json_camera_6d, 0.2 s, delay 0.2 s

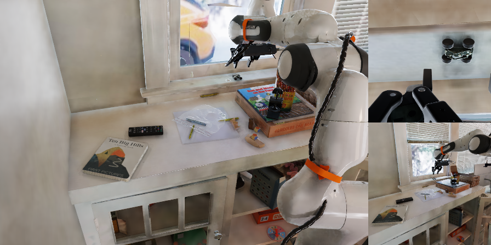R 256 -255 1355, -8 56 83, -98 10 -16, 57. Camera 714, 0 -82 -57
{"arm": {"position": [0.256, -0.255, 1.355], "rotation": [0.170, 0.824, -0.541, -0.983, 0.099, -0.157], "gripper": 0.057}}

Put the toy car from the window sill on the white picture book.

{"arm": {"position": [0.245, -0.219, 1.399], "rotation": [0.218, 0.786, -0.578, -0.973, 0.127, -0.194], "gripper": 0.051}}
